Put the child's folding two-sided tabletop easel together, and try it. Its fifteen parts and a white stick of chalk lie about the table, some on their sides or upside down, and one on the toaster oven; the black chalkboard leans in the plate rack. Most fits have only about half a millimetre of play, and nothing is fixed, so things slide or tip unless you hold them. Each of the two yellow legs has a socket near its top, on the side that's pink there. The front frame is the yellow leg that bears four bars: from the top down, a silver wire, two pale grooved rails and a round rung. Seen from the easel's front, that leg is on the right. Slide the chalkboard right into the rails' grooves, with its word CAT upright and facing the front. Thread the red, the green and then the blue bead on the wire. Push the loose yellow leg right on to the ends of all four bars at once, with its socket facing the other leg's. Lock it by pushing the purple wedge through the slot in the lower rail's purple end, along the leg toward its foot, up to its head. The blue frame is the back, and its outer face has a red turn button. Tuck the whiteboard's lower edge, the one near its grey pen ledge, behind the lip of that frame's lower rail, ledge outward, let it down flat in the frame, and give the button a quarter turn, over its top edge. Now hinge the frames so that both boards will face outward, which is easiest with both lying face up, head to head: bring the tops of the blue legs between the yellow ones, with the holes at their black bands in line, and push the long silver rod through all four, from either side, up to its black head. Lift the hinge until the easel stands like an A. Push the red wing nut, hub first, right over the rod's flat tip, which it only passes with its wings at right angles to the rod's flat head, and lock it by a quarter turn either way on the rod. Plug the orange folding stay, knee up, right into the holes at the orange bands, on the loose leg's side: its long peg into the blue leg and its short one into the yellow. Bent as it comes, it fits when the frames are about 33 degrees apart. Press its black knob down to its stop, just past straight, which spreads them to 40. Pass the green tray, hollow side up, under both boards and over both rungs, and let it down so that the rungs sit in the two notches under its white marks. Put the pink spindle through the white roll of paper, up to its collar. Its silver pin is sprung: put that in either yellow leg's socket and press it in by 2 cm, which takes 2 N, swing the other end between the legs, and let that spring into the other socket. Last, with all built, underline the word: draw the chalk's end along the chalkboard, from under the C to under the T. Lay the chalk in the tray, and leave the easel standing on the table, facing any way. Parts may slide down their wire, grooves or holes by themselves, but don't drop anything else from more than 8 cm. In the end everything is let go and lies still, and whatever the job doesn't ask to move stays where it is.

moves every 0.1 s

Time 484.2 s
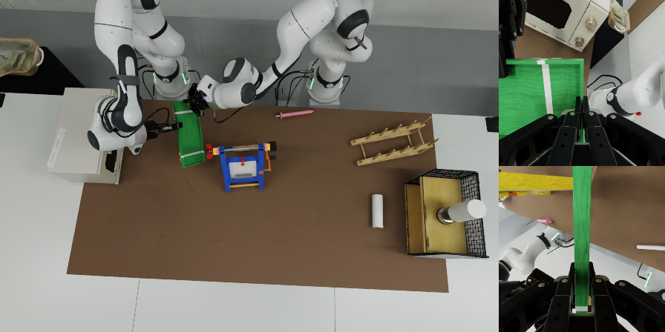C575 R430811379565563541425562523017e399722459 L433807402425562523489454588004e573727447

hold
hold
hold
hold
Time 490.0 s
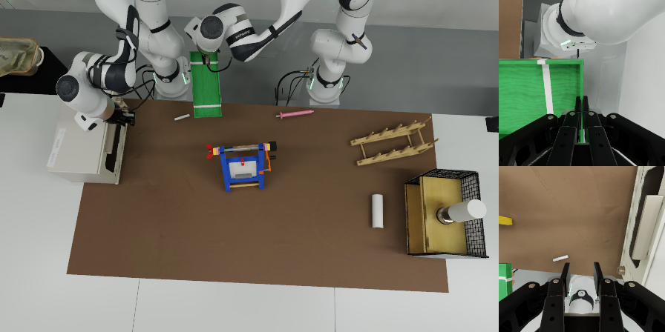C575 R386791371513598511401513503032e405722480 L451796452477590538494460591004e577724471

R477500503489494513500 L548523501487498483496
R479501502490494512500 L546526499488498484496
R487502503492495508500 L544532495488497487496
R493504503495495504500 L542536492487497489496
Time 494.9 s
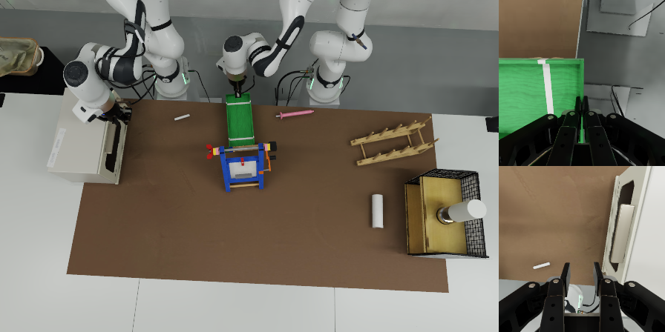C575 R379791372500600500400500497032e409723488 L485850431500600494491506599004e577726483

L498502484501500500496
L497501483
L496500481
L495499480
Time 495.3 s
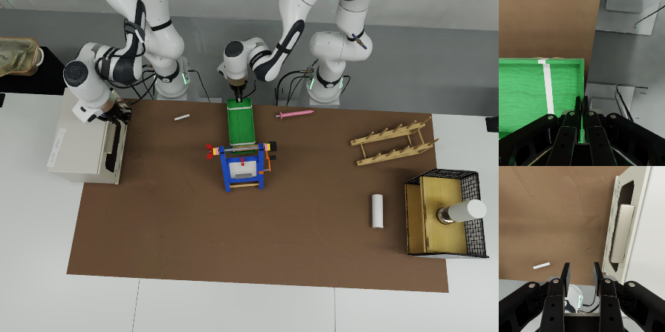C575 R379791372500600500400500497032e409723488 L486851425501600493491507599004e576726480

L495499480
L495500480503500501496
L495500480503500502496
L494500482504500502496
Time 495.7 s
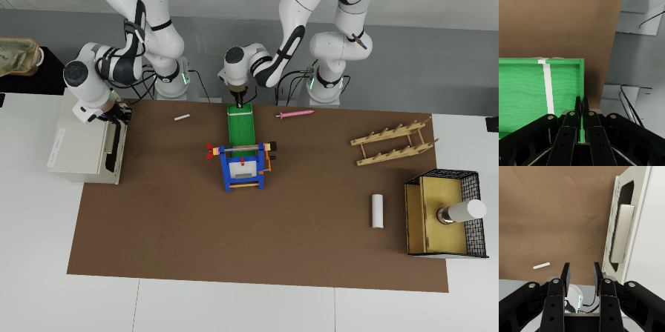C575 R379791372500600500400500497032e409723488 L487850419501600493491507599004e575726476

L495501484504500501496
L495501487504500501496
L494501492504500501496
L494501494504500501496
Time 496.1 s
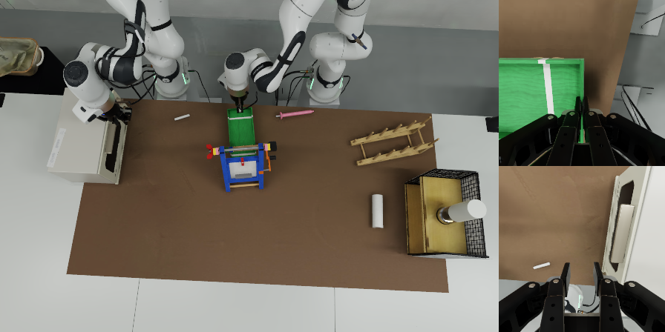C575 R379791372500600500400500497032e409723488 L487851414500600494491506599004e574725471

L494500495504500501496
L495500494504500501496
L495500492504500501496
L496501493504500501496
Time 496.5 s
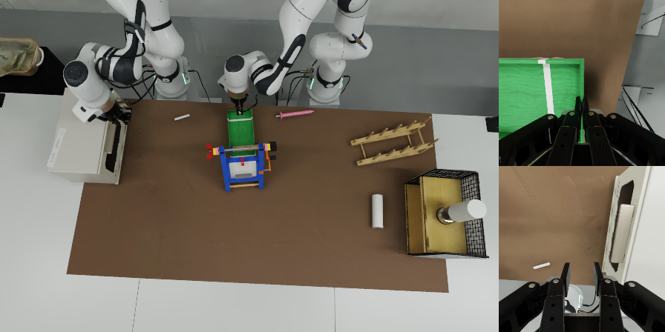C575 R379791372500600500400500497032e409723488 L487851412500600494491506599004e574725469

L495501495504500501496
L495501498504500501496
L495500500503500501496
L496500501503500501496
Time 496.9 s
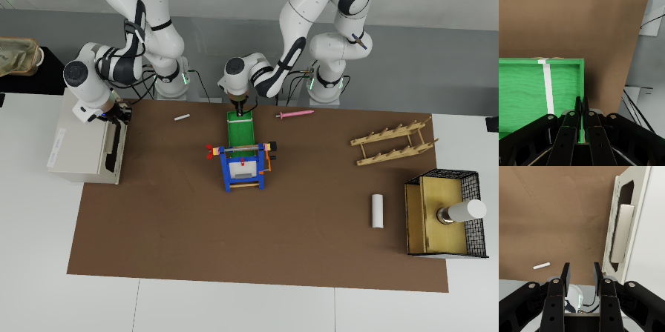C575 R379791372500600500400500497032e409723488 L487851411500600495491504599004e574725466

L496500500
L496500500
L496500500
L497500501
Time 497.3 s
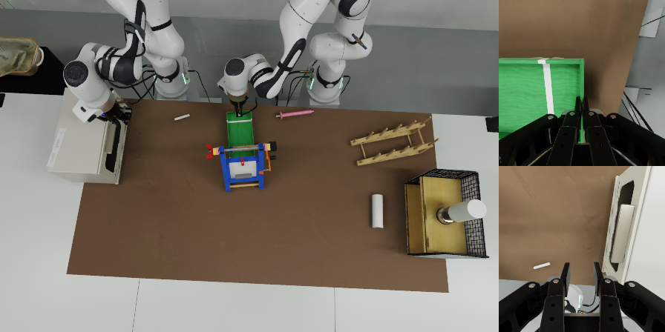C575 R379791372500600500400500497032e409723488 L486851410499600497491503600004e574725465

L499500502
L500500503
L500500503
L501499502
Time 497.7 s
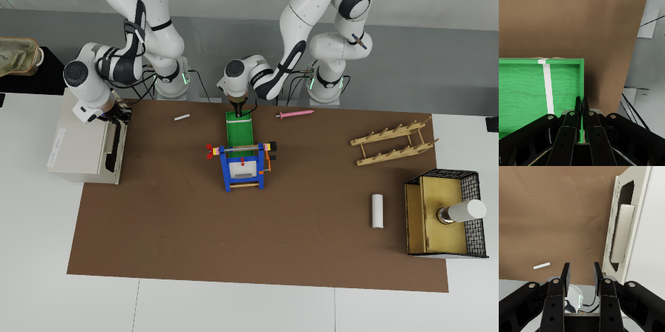C575 R380791372500600500400500497032e409723488 L485851411499600498491502600004e574725463

hold
L502499500
L502499499
L502499499
L502499499
L502499493
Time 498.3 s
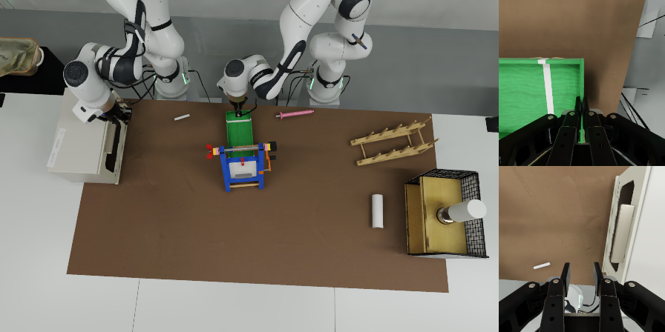C575 R380791372500600500400500497032e409723488 L486851411499600498491502600004e574725463

L503499487
L503499481
L502500478
L501501478
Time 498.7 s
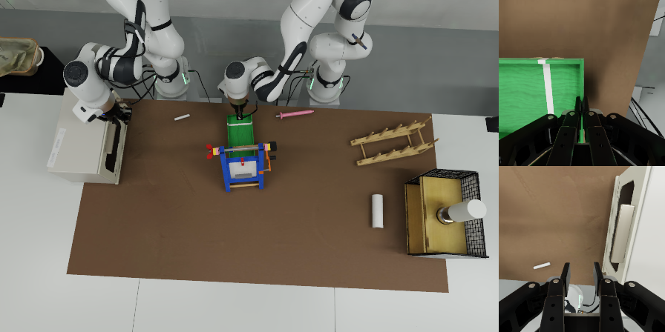C575 R380791372500600500400500497032e409723488 L487850405500600496492504600004e575725461

L499502479
L499503479
L498503480
L497503482502498501496
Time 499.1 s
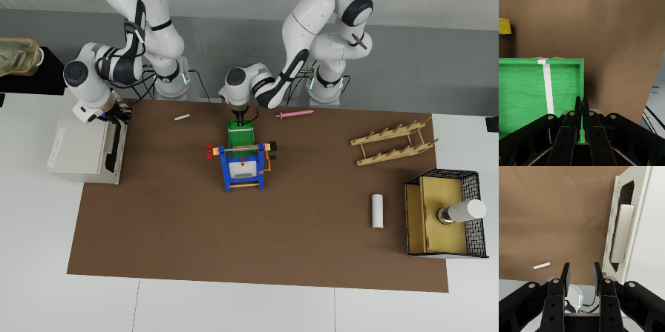C575 R380791372500600500400500497032e409723488 L488850399500600496492504600004e575725456

L497503484
L497502486501499501496
L497502487500499501496
L497501488
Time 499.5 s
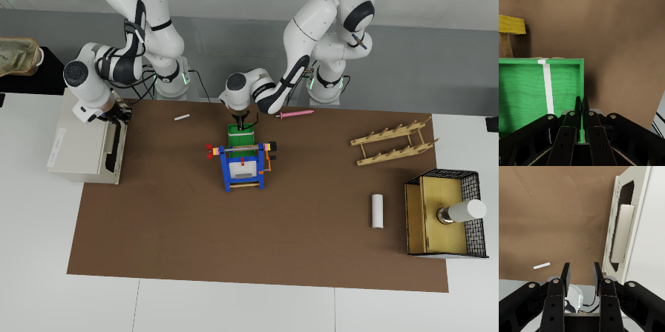C575 R380791372500600500400500497032e409723488 L488850394500600495492505600004e576726451

L497501489499498501496
L497501488
L497501487
L497501486
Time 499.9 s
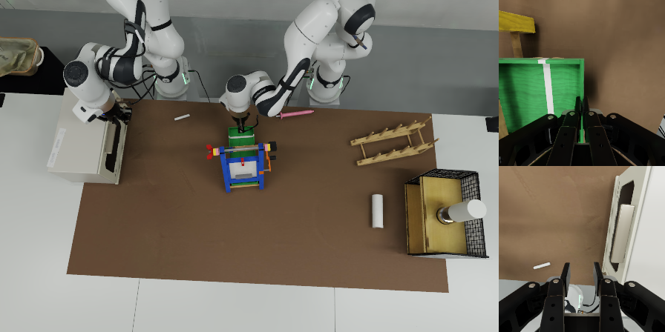C575 R380791372500600500400500497032e409723488 L489850390500600494492506599004e576726449

L496500485
L496500485
L496500485
L496501485
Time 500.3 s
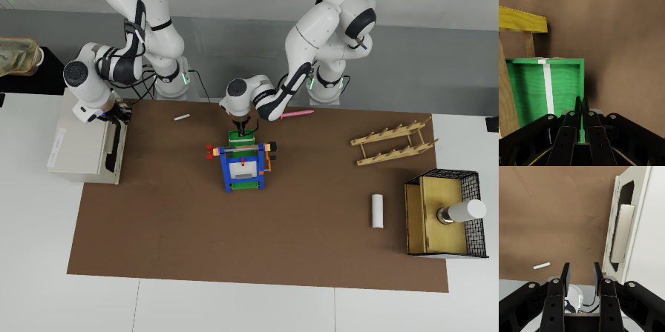C575 R380791372500600500400500497032e409723488 L489850387500600493492507599004e577726446

L496501487
L496501489
L496501490
L496501491
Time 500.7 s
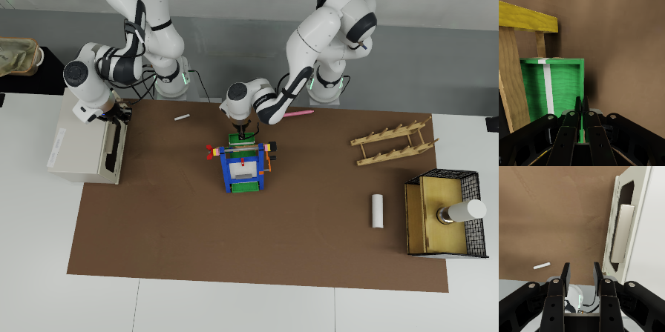C575 R380791372500600500400500497032e409723488 L490850383500600493492507599004e577727443

L496501491
L496501493
L495501496
L495501498
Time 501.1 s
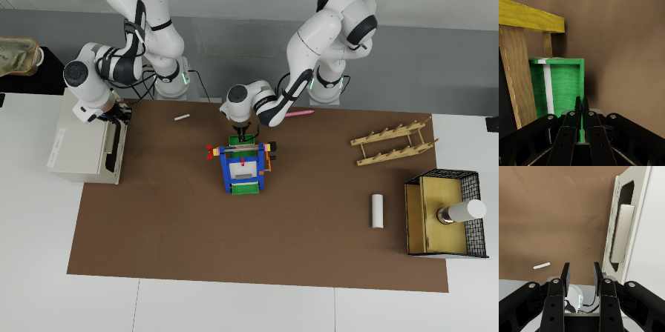C575 R380791372500600500400500497032e409723488 L490850381500600494491506599004e577728441

L496501500
L496501500
L496501500
L496501500
L497501501
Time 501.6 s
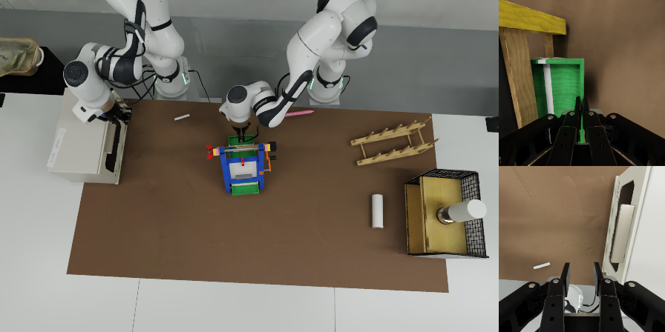C575 R380791372500600500400500497032e409723488 L489850380499600494491506599004e578728440

L498501501
L499501502
hold
L499501501501501500496
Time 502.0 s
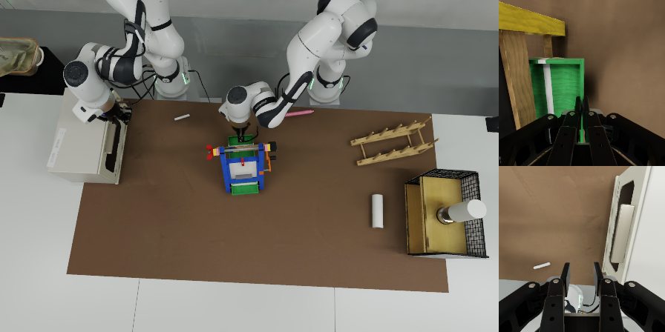C575 R380791372500600500400500497032e409723488 L489850381499600495490505599004e578728439

L500502500502501500496
L500504500504500500496
L500505499505500500496
L499505500506501500496
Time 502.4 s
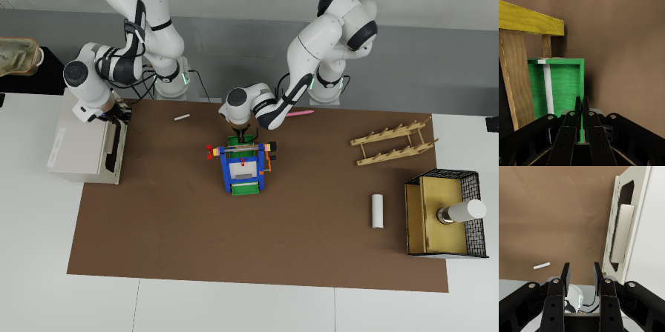C575 R379791372500600500400500497032e409723488 L489851381499600496490503599004e578729438

L498505500506501500496
L499505498505502500496
L500505497504502500496
L501505498503502500496
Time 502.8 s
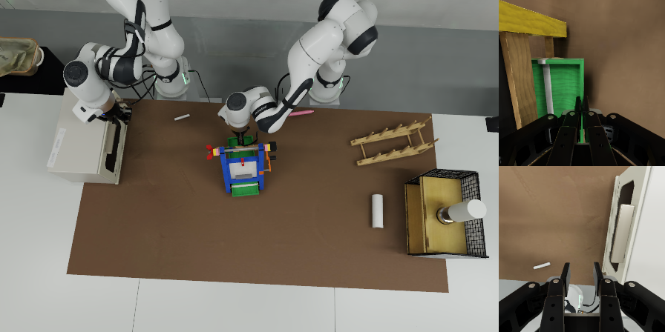C575 R379791372500600500400500497032e409723488 L488852380499600500489500599004e578730434

L501504499502502500496
L501503501
L501503503
L501503505
L501503507
L501503505
L501503504
L501503504
L501503504
L501503504
L501503504
L501503504
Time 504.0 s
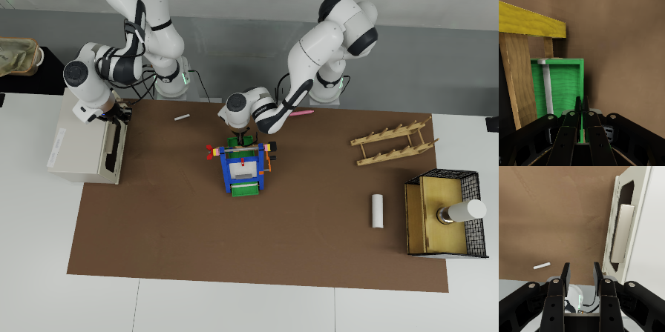C575 R379791372500600500400500497032e409723488 L488852380499600501489499599004e579730433

L501503504
L501502503
L500502503
L500501503
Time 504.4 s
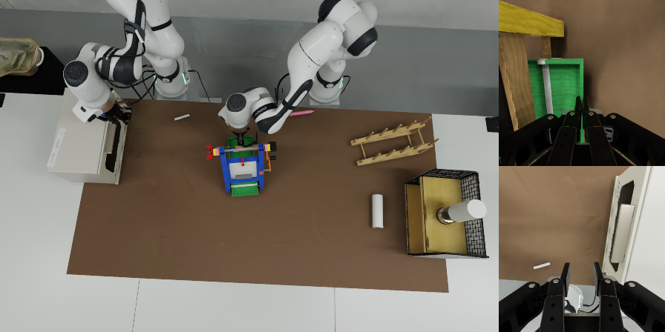C575 R379791372500600500400500497032e409723488 L488852380499600501491499600004e578730433

L500501503
L500500503
L500500502
hold
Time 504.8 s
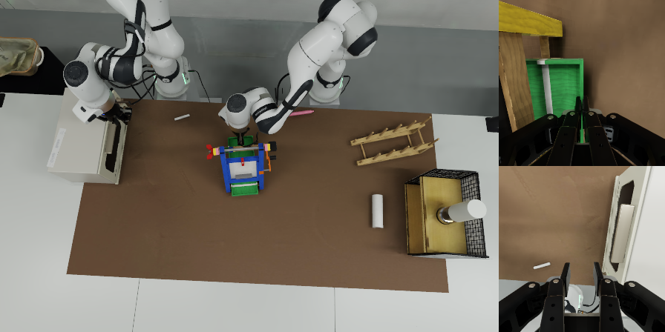C575 R379791372500600500400500497032e409723488 L488853380499600502491498600004e578730433

hold
hold
L500500501499500500514
L500500501499500500512
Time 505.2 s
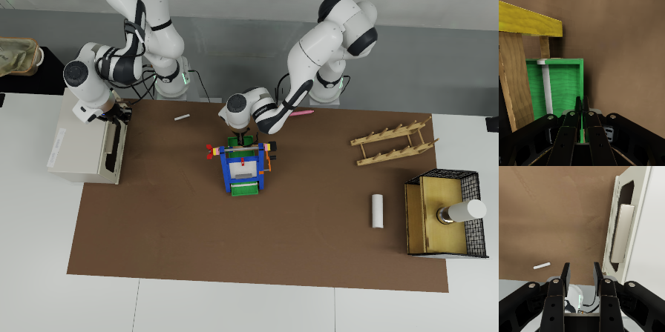C575 R379791372500600500400500497032e409723488 L488853381499600502491498600009e578730434

L500500501499500500512
L500498498
L501497495
L501498495
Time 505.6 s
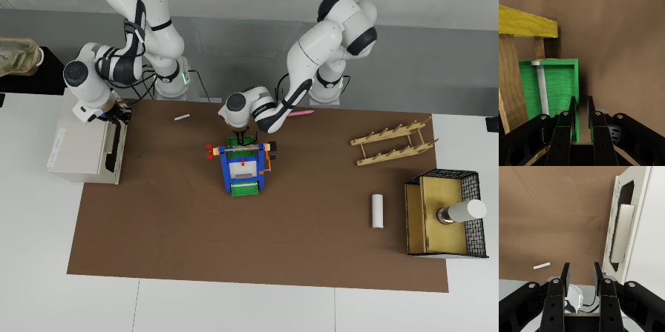C575 R379791372500600500400500497032e409723488 L488853382499600502492498600016e578730434

L501498495
L501499496
L502499496
L501500497
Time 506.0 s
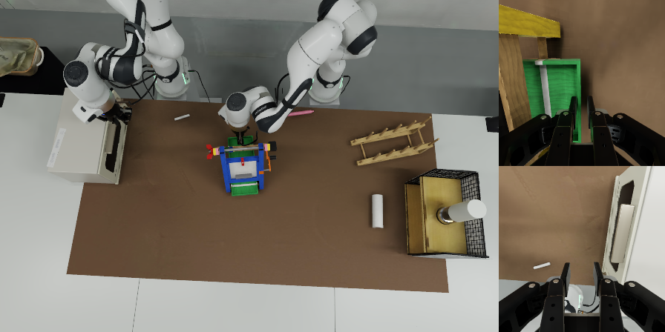C575 R379791372500600500400500497032e409723488 L488852381499600501491498600016e578730434

L501500498
hold
hold
R513506503499496498528 L500490499
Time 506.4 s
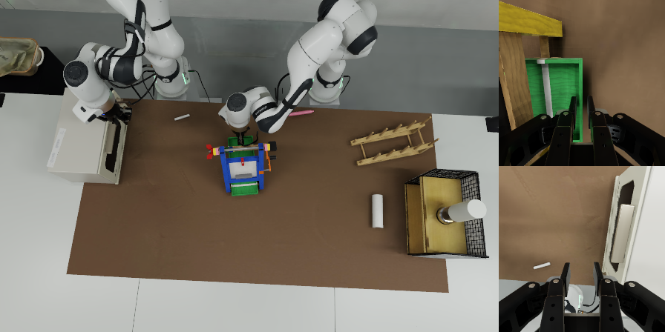C575 R380791372500600500400500497033e409723488 L488852381499600501491499600016e578730435

R527512506497492496528 L500480500
R531514508496490496526 L500475500
R537516509494488494514 L500471502
R540518510493486494500 L501469503
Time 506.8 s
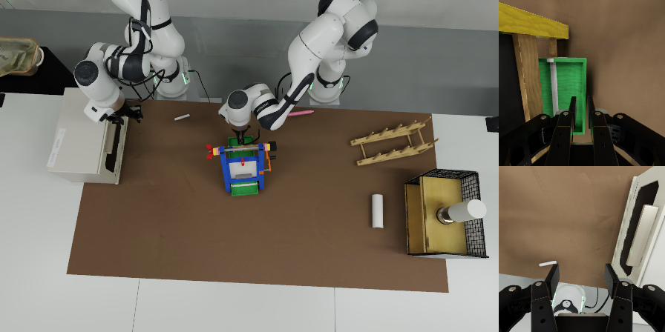C575 R389794374504600500401504489059e409724492 L488847380497600500489500599016e578728439

R543520510492485493500 L502469504
R533517508493488494500 L502474504
R534517508493487494500 L505475511502500498500
R536518508493486493500 L508476518502497499500
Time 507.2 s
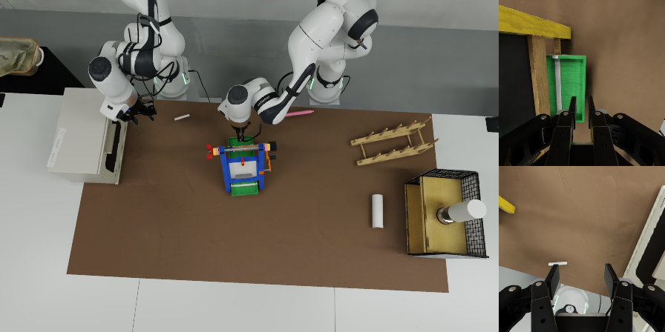C575 R400799378509600496403508476059e409726499 L488840380497600499488500599016e578726446

R541520508492485493500 L511474523502496498500
R533516506493488494500 L513479520501497498500
R534517507493488494500 L521480525500495497500
R536517507492487494500 L528481531501492497500
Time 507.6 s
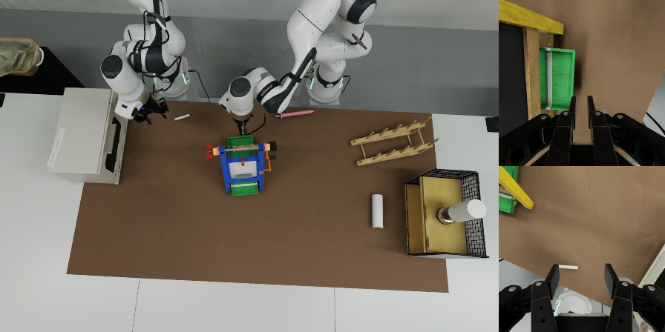C575 R410803380515599494407512466059e407728503 L489835385497600500483499599016e576725457

R541519507492485493500 L534480535501490497500
R533516506493488494500 L529482529499492497500
R534516506493488494500 L533480525499493498540
R536517506492488494500 L537480523500493498540
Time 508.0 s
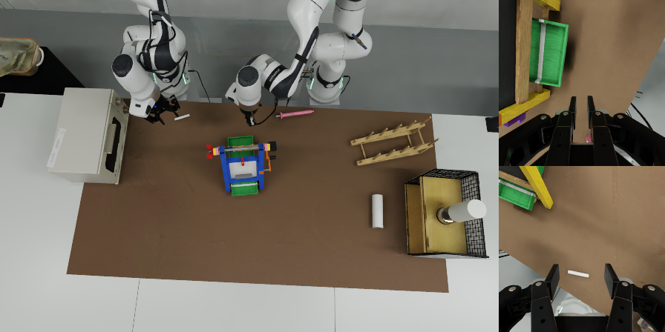C575 R422808383522597492413516453059e404730508 L499830393498600500471500596023e575726478

R541519507492486494500 L542479522501492499540
R533516506493489495500 L534483519501494499540
R533516506493488495500 L535483515501495500529
R535517506493488494500 L537484513502496500516
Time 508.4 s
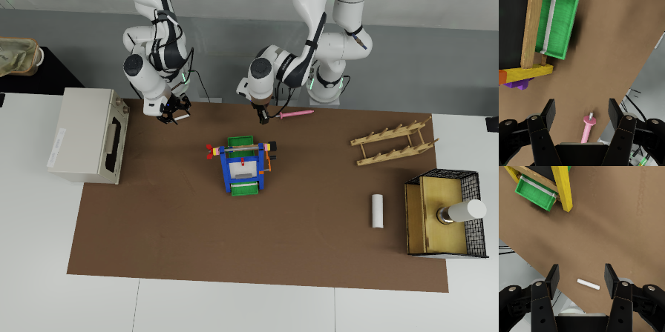C575 R433812386528595491421518442059e401731510 L510824395499600498463502593070e578729491

R540519507492486494500 L542483511503496500500
R532516505493489495500 L533486510503498500500
R533516505493489495500 L533487507503498500500
R535516505493488494500 L534487505503499500500
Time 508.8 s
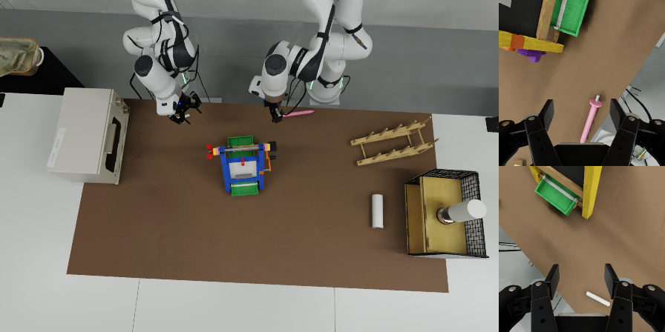C575 R444817389534593491429519432059e397731510 L522819394500600497458502591072e580731499

R540518506492486493500 L539486502504499500500
R532517504493489495500 L531489503504500500500
R533518504494488495500 L533489499503500500500
R535519503493488495500 L536490496503499499500
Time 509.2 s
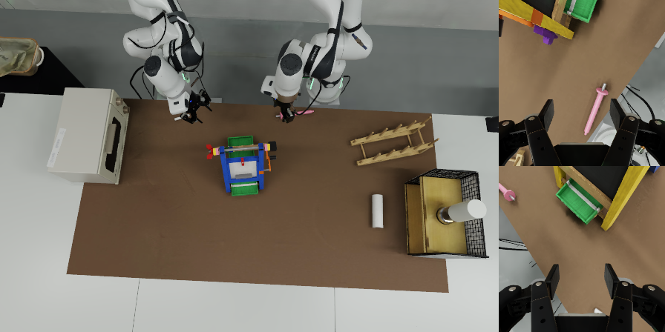C575 R455821392541591491439519423059e394730508 L531815392497600498455501589072e582733502

R540521503493486494500 L542488493503499498500
R532518502494489495500 L536491494503500497500
R533519502494489495500 L536491492503499497500
R535520502494488495500 L537491489504499497500
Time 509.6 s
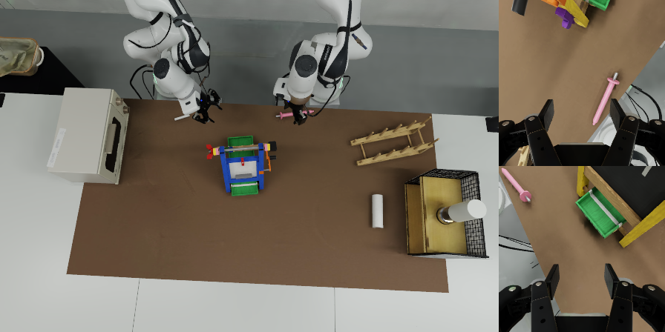C575 R466825395547588492450519415059e391728503 L542812388497600497452501588072e582733503

R540522503493487494500 L541489486504498497500
R532519501495490496500 L534491489504499498500
R533520501494489496500e513489469 L533490487504498498500
R535520501494488495500 L533490484504497498500
